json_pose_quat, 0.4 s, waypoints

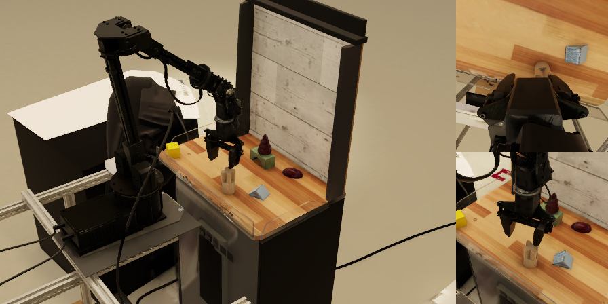R 213 6 78, -2 0 -100, 29 -96 -1, 44. Camera -432 -883 775, 51 68 -53, 80 -60 0
{"arm": {"position": [0.213, 0.006, 0.078], "rotation": [0.001, -0.989, -0.146, 0.008], "gripper": 0.044}}

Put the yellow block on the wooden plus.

{"arm": {"position": [0.211, 0.140, 0.078], "rotation": [0.000, -0.998, 0.070, -0.005], "gripper": 0.045}}
